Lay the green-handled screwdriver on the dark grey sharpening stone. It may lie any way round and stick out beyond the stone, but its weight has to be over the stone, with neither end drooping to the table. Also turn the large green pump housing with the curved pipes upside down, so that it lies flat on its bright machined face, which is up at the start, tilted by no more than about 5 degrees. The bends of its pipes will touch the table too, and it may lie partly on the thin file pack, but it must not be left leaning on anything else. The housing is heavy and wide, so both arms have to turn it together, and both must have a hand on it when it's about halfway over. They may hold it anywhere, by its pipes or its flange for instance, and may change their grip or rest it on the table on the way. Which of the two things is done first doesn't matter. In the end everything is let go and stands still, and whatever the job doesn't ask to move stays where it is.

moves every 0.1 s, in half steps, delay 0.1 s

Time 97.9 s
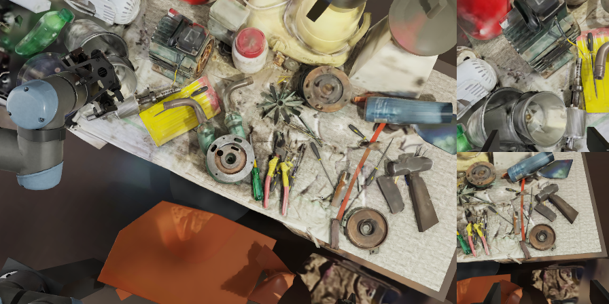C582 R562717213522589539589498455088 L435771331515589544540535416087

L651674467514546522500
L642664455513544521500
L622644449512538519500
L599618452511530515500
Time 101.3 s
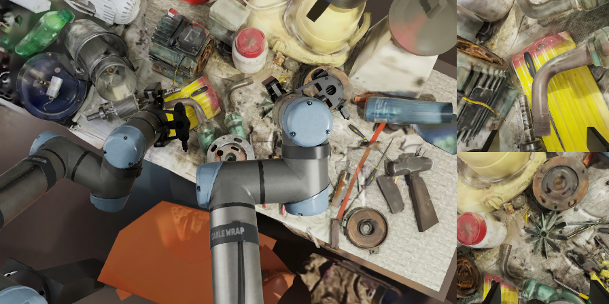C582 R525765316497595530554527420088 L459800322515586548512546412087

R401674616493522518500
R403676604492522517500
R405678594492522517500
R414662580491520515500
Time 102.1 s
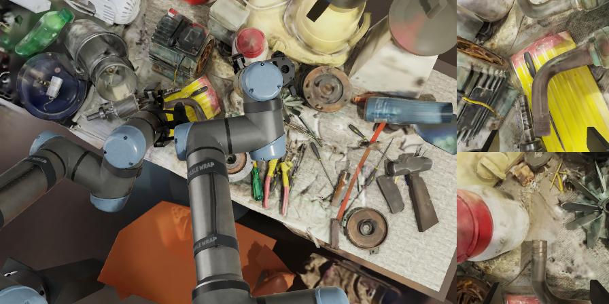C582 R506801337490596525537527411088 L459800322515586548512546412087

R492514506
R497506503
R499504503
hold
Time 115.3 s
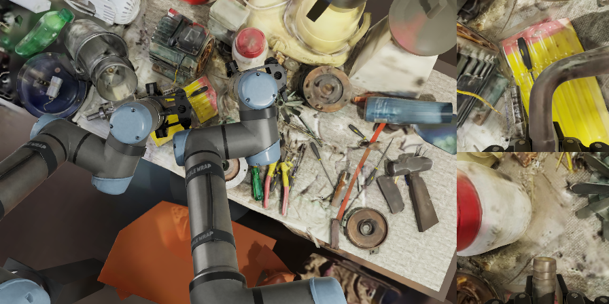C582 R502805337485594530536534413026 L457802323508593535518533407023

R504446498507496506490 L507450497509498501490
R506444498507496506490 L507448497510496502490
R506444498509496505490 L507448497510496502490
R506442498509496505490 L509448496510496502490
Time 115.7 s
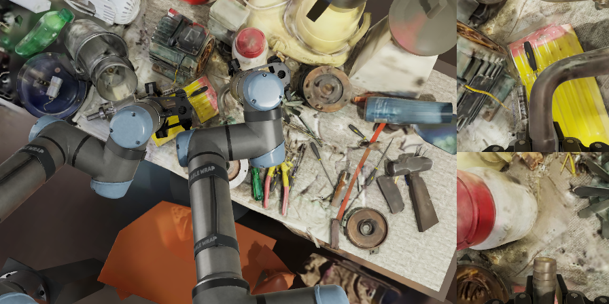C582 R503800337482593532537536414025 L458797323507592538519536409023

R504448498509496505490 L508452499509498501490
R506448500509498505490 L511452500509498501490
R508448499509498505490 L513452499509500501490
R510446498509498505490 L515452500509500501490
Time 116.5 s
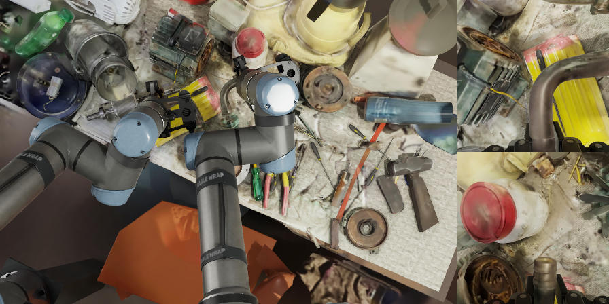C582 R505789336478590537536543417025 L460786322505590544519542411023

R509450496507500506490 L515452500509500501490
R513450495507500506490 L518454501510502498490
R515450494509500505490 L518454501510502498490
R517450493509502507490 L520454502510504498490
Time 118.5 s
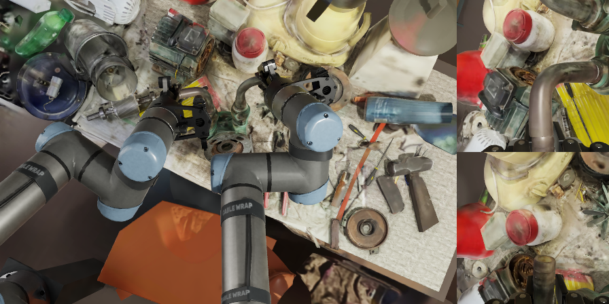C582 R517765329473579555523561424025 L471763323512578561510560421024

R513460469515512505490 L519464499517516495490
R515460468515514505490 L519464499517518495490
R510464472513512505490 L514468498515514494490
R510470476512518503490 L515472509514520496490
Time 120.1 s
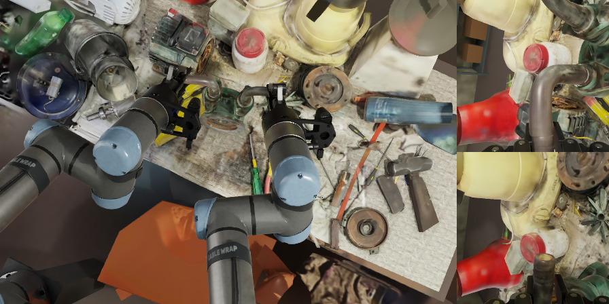C582 R522759321494569572498572430025 L476758331533567566486573433024

R500486494506512500490 L510490518508510499490
R500486496506510500490 L509490516508508499490
R499486498506508500490 L509490516508506499490
R500488500506506500490 L508490514508504499490
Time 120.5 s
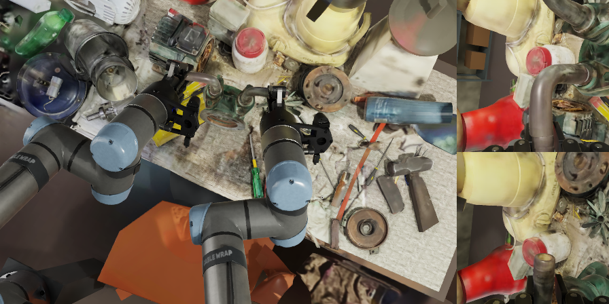C582 R522758320498568573494573432025 L477758333536565567483575436024

R500488500508506499490 L508490514508504499490
R500488500508504499490 L507490512508504499490
R498488501506504500490 L507492512508502499490
R498488501506504500490 L507492510508502499490
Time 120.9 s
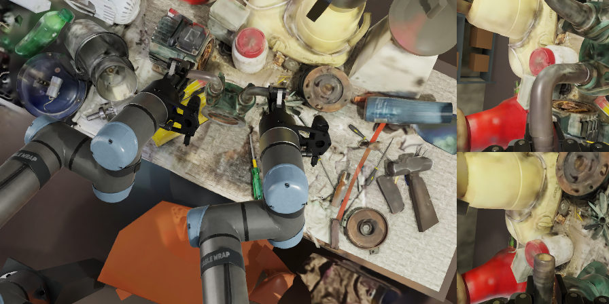C582 R523758320500567575494574434025 L477758334537564568482576438024

R498490501506504500490 L507492510508502499490
R498490501506504500490 L507492510508502499490
R501490502506504498490 L507492510508502499490
R501492502 L508492508508502499490
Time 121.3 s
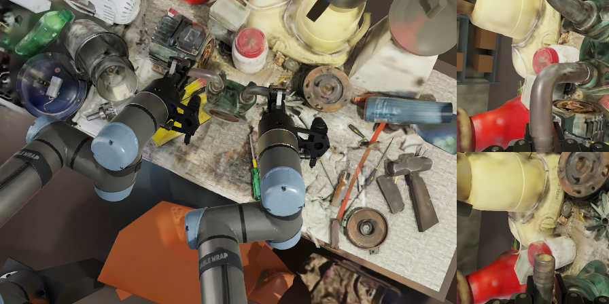C582 R523757320502565576493576436025 L478757335537561570482578440024

R501494502504502498490 L508494508508502499490
R501496502 L508494508506502500490
R501496502504502498490 L508494508506502500490
L507496506
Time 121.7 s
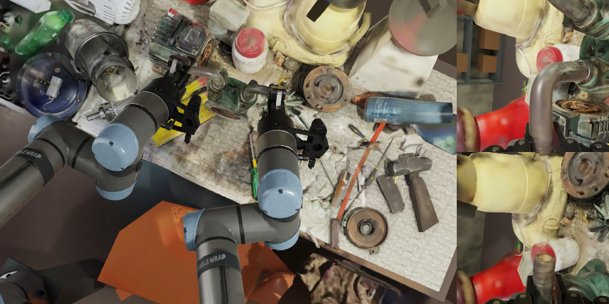C582 R523756320503564577492577437025 L478757336537560571482580442024

L506494504
L505496502
L506496500
L506496500
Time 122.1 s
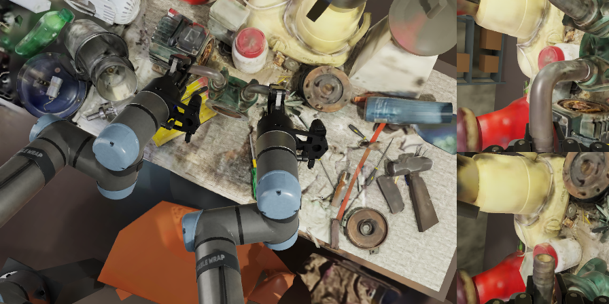C582 R523756320504563578492578438025 L478757337538559571482580443024

L506496500
L504496500
L504496498
L504496498
R497504499 L504496498
R497504499 L504496498
R497504499 L504496498
R497504499 L504496498
R497504499 L504496498
R498504501 L504496498
R498504501 L504496498
R497504499 L504498498
R496506495 L503500497
R494508492 L502504495
R493510488 L501506493
R492510486 L500508494
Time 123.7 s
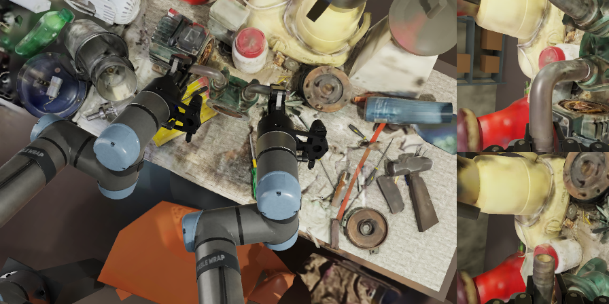C582 R523756320504562578492578438025 L478757337538559572482580444024

R492508486 L500508494
R492508486 L500508494
R492506486 L500508494
R493506488 L500506494
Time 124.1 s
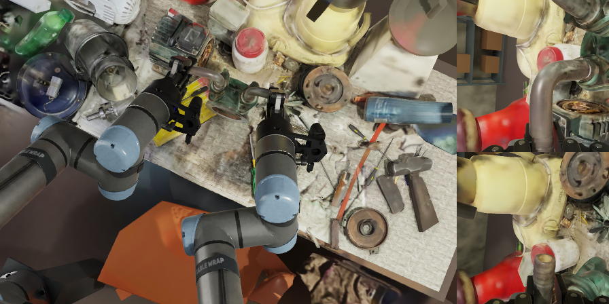C582 R523757318504563578492578438025 L478758336538559572482581444024

R493506488 L500506494
R493506490 L500506496
R494504492 L500506496
R494504492 L500506496
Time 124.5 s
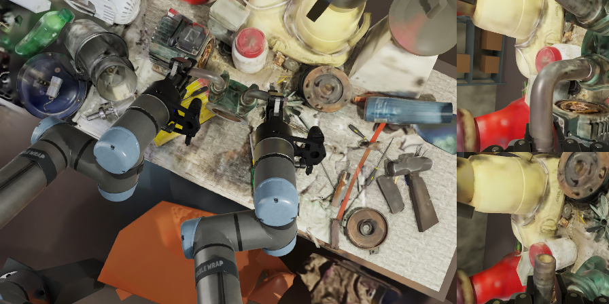C582 R522758317504563578492578438025 L478759336538559572482581444024

R494504492 L498506496
R494504492 L498506496
R495506493 L498506496
R496506495 L498506496
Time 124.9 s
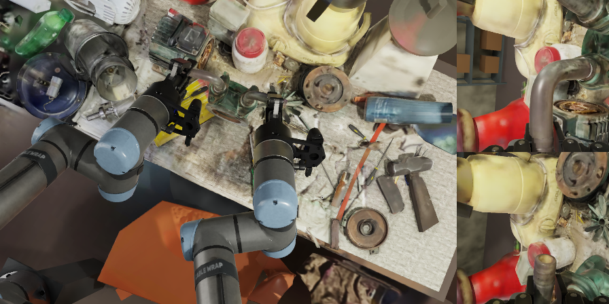C582 R522758316504563578492578438025 L478760336538559572482581444024

R497508497 L499508498
R497508497 L499508498
R497510499 L499508498
R496508500 L499508498
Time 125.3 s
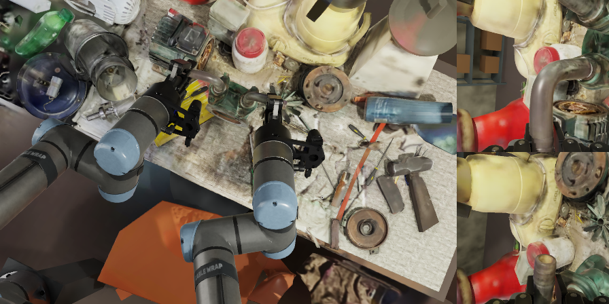C582 R522759316504563578492578438025 L478760335538558572482581444024

R496508500 L499506498
R496506500 L499504498
R496504500
R497504499
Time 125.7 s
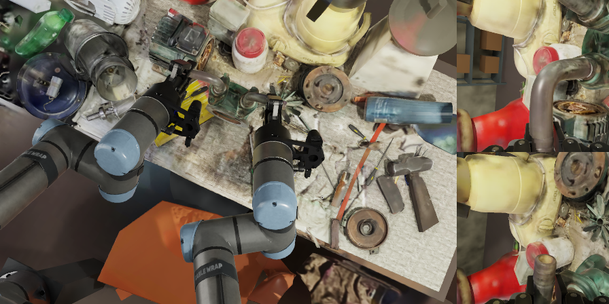C582 R522759316504563578492578438025 L478761335538559572482581444024

R497504499
R497504499
R497504499
R497504499
R497504499
R496504500
R496504502
R498504501
R498502501
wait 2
R498504501 L502502499
R498506501 L502504499
R498508501 L502506499
R498508501 L502506499
R498508501 L502506499
R497508499 L502506499
R497508499 L501506497
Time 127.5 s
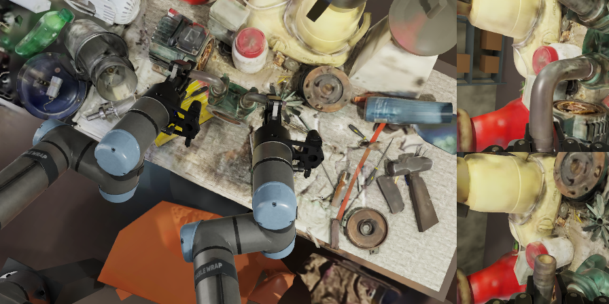C582 R522760316504562578492578438025 L478761336538558572482581444024

R497508499 L501506497
R497508499 L501506497
R497508499 L501506497
R497508499 L501506497
R497508499 L501506497
R497508499 L501506497
R497508499 L501506497
R497508499 L501506497
R497508499 L501506497
R497508499 L501506497
R497508499 L501506497
R494506496 L497508497497500499490
R493504494496502500490 L494510496
R489504483494502500490 L489510485493498499490
R486506471491502499490 L485512474491496499490
R484508463489504500490 L483514464487496501490
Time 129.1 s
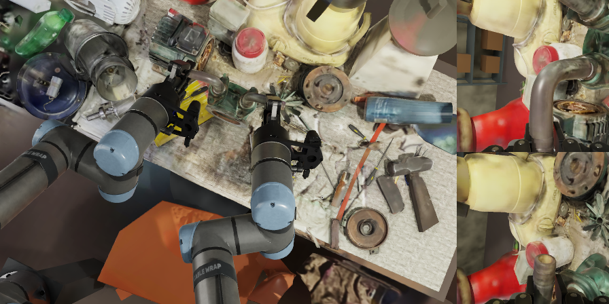C582 R520759315504563577492578437025 L477761335538559572483581443024

R482508458488504498490 L479514457487494501490
R483510455488504498490 L481516454486494502490
R485512454488504498490 L480516452486494502490
R484514452487504499490 L479518450486494504490
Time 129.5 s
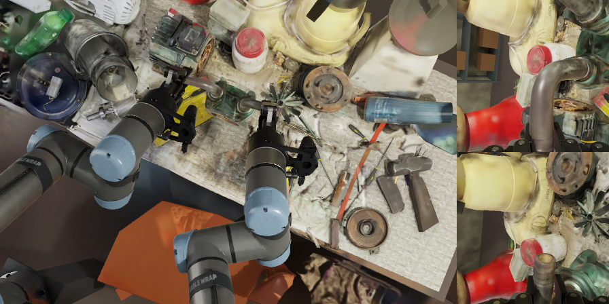C582 R518759311505565576491576435024 L475762331537561570484578440024

R486516452487504499490 L479520450486494504490
R485516450487504499490 L479520450486494504490
R486518452487504499490 L479520450486496504490
R486520452487504499490 L479522450484496503490
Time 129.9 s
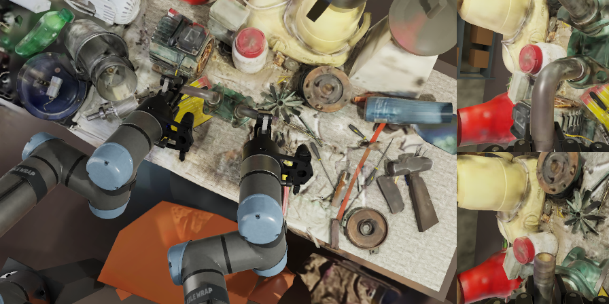C582 R516759306506568573490573433024 L473762325535564569485576436024

R486522452487506499490 L479524450484496503490
R485522450487506499490 L479526450484496503490
R485524450487506499490 L478526448484496504490
R486524452487504499490 L479526450486496504490
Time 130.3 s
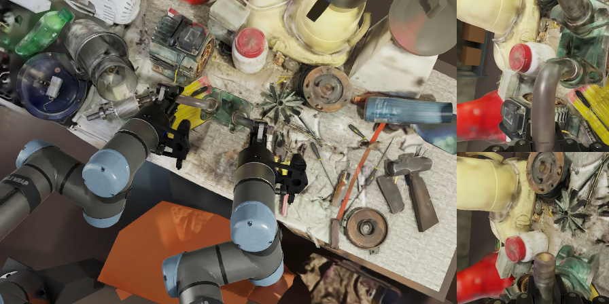C582 R514759300508571570488570430023 L470764319533568565486572432023

R486526452490504498490 L479526450488496503490
R486526452492504497490 L480528452493496503490
R488528451496504495490 L480528452496496502490
R488528451498504494490 L478528453
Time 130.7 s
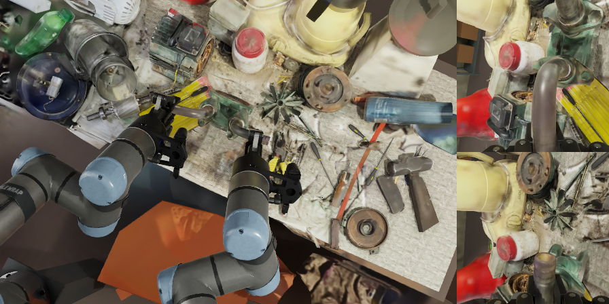C582 R511761295509572569487569429023 L468765314532570564487570430022

R488530451 L478528453500496500490
R486530452500504496490 L478528453
R488528455 L480526458500496500490
R488530457 L480528458
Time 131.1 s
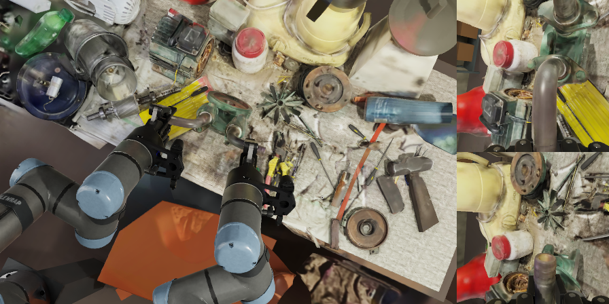C582 R510763290511571569487570430023 L466768309532569565488571430022

R488532457500504496490 L481528460500494500490
R490532456 L480530458
R489534455500504496490 L480530458
R489536455500504496490 L480532458500496500490
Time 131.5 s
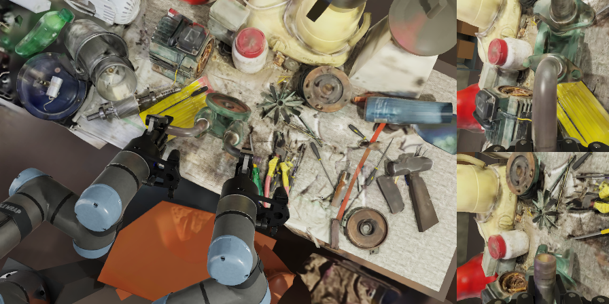C582 R508765285512570570487571431022 L464770305531569566490571431021

R489536455500504496490 L480532458
R489534459500504496490 L482528462502496499490
R490534461500504496490 L483530464
R490536461502504495490 L483530464
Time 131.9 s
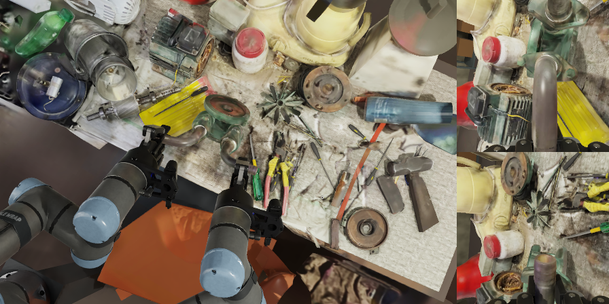C582 R506768280514569571487573432022 L462774299530568567491572431021

R490538461502502495490 L483532464503496501490
R490540461502502495490 L483534464
R489540459500502496490 L483534464503496501490
R489540459500504496490 L483534464
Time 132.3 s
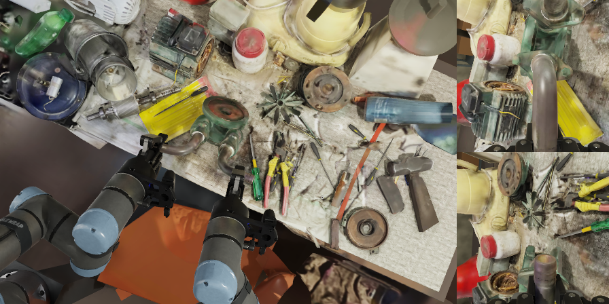C582 R504771277515567572487574434022 L461777296529567568491573432021

R491538463 L484532468502496499490
R492538465500504496490 L483532470
R492538466502504495490 L483534470502496499490
R492540466502504495490 L483536470
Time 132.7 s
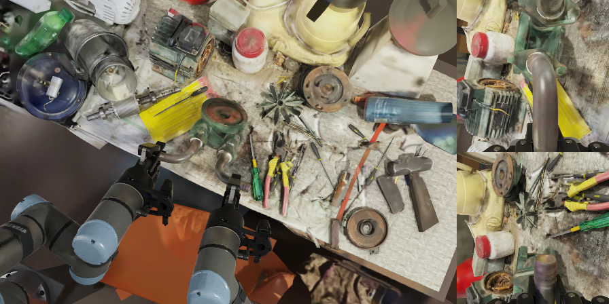C582 R502775272517566573487575435022 L459781292529566569493573432022

R494542466502504495490 L485538469504496498490
R494544466502502495490 L485540469
R494544466502502495490 L485540469
R496542469 L486538471
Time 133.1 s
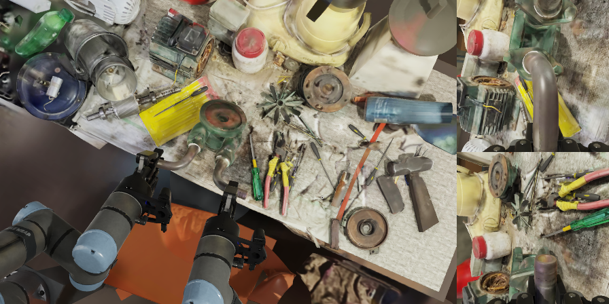C582 R501779268519564574487576437023 L457785288529565570494574434022

R495542472500504496490 L485538474502498499490
R495542472500504496490 L485540476
R495544472500504496490 L485542476502496499490
R495546472502504495490 L485544476
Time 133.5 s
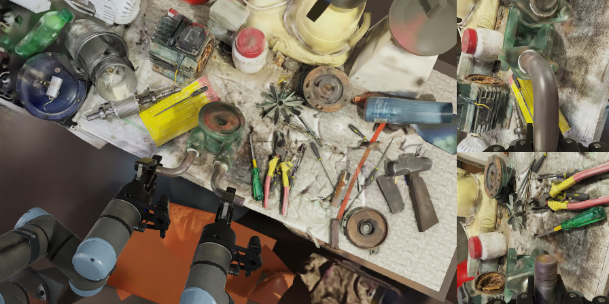C582 R500783266520563575487577438023 L456789285529564571495575434022

R496548471502504495490 L487546475502496499490
R496548471502504495490 L487546475
R498544475502502495490 L488542477
R499544477502502495490 L489542479502498499490
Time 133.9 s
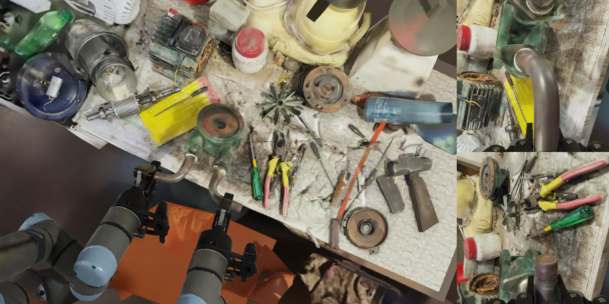C582 R498788262522562576487579440024 L455794282528563572496576435022

R497544477502502495490 L490542481
R497546477502504495490 L490544481502498499490
R497548477502504495490 L490546481
R498548479502504495490 L490546481502498499490
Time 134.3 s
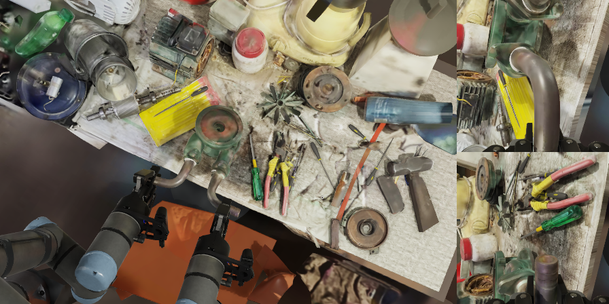C582 R497792260523560576487580441025 L454799280528563573497576436022

R500548478502504495490 L490546482
R500544480 L490544482502498499490
R502536484 L491534489
R501532487 L492532491
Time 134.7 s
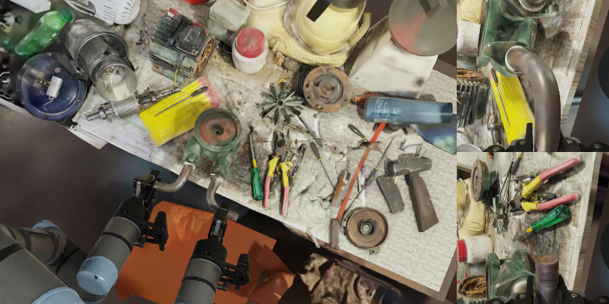C582 R497797258525559577487581442025 L453804278528562573498577436022

R502530488501502497490 L492530492503498501490
R502530490 L492528492
R504530490 L495528493
R505530491501502497490 L495526493
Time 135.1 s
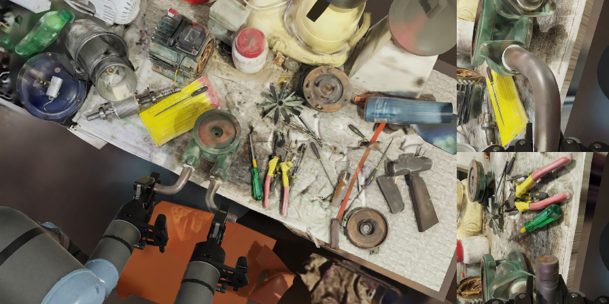C582 R496801257525558577486581443026 L453807277528561574498578437023

R505528491 L496526495
R503526492500502496490 L496524495
R503524492 L496522495502498499490
R503520492 L497518497
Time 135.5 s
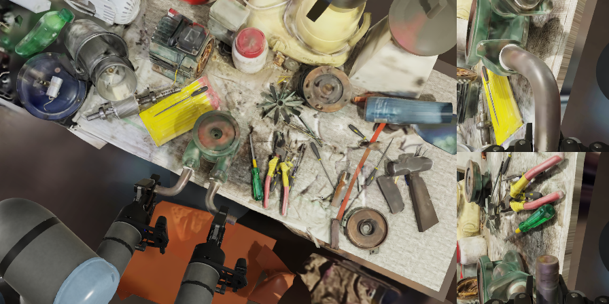C582 R496803256526558578486582444026 L452810277528561575498578437023

R504520494500502496490 L497516497
R504518494 L497516497
R504518494 L497514497
R504516494 L497514497
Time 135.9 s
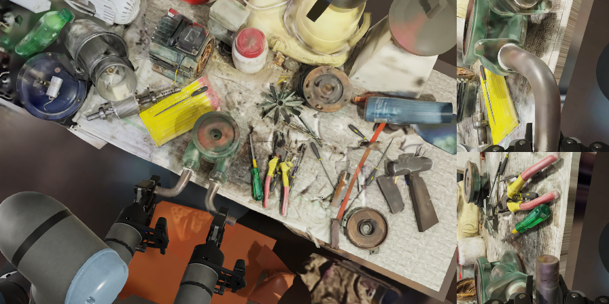C582 R496805256526557578486582445026 L452811276528560575499578438023

R504514494 L497512497
R504514494 L497512499
R505514496499502498490 L497510499
R505512496 L497510499
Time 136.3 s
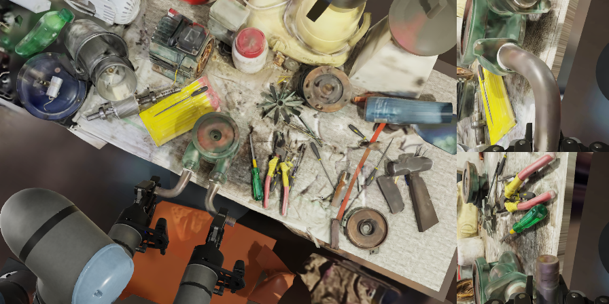C582 R495806256526557578486582445026 L452813276528560575499579438023

R505512496 L497510499
R505512496 L497510499
R505512496 L497510499
R507512495 L497512499
